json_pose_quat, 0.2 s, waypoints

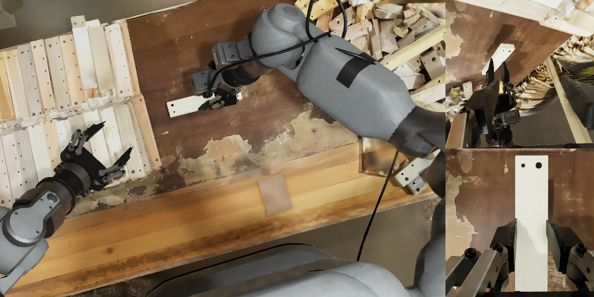R 430 -28 55, -1 48 -88, 100 2 0, 30. L 374 139 184, 52 -55 -65, 83 52 21, 61. Camera 136 4 1257, 15 -4 -99, -26 -96 0
{"right": {"position": [0.430, -0.028, 0.055], "rotation": [0.177, -0.679, -0.691, -0.173], "gripper": 0.030}, "left": {"position": [0.374, 0.139, 0.184], "rotation": [0.403, 0.476, 0.774, -0.110], "gripper": 0.061}}

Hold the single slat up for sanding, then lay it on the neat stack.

{"right": {"position": [0.426, -0.023, 0.080], "rotation": [0.225, -0.660, -0.684, -0.214], "gripper": 0.000}, "left": {"position": [0.383, 0.130, 0.185], "rotation": [0.390, 0.509, 0.751, -0.158], "gripper": 0.060}}
